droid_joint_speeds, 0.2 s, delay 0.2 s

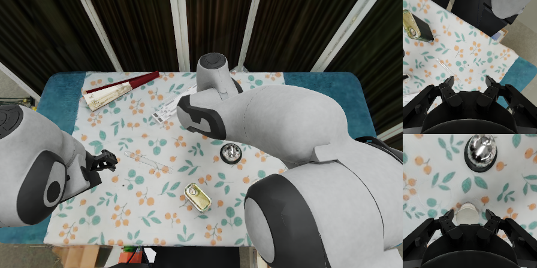R joints 10 37 9 -104 -8 140 111, 614 -48 46, -1 -1 -100, -74 67 1, 83. L joints 10 -30 -8 -162 -6 132 110, 344 259 212, 0 0 -100, -52 86 0, 82. Camera 215 -34 818, 40 2 -92, 5 -100 0

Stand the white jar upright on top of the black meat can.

[-0.01, 0.00, 0.01, -0.01, -0.01, 0.00, 0.01, 0.03, 0.00, 0.00, 0.00, 0.00, 0.00, 0.00, 0.00, 0.03]
